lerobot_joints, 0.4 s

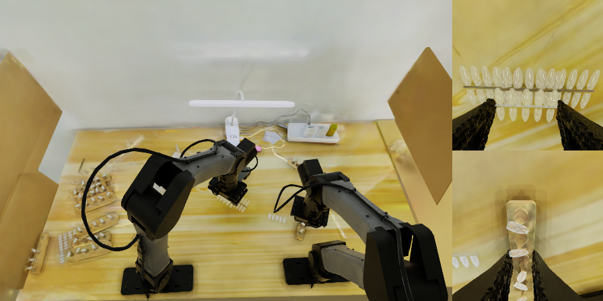R joints 6 68 30 -53 0 30, 143 -215 19, -3 0 -100, -41 -91 1, 22. L joints -42 107 69 -54 0 -5, 236 21 24, -3 3 -100, -60 -80 0, 65. Camera -104 35 828, 54 -2 -84, -5 -100 -1
{"right_j1.pos": 6.1, "right_j2.pos": 68.1, "right_j3.pos": 29.8, "right_j4.pos": -53.1, "right_j5.pos": -0.3, "right_j6.pos": 29.6, "right_grip.pos": 23, "left_j1.pos": -41.5, "left_j2.pos": 106.6, "left_j3.pos": 68.9, "left_j4.pos": -54.4, "left_j5.pos": -0.2, "left_j6.pos": -5.3, "left_grip.pos": 69}

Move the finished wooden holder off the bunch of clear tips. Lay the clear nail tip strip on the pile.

{"right_j1.pos": 5.7, "right_j2.pos": 67.8, "right_j3.pos": 29.4, "right_j4.pos": -52.1, "right_j5.pos": -0.3, "right_j6.pos": 29.1, "right_grip.pos": 11, "left_j1.pos": -41.8, "left_j2.pos": 107.2, "left_j3.pos": 70.0, "left_j4.pos": -53.5, "left_j5.pos": -0.2, "left_j6.pos": -6.0, "left_grip.pos": 54}
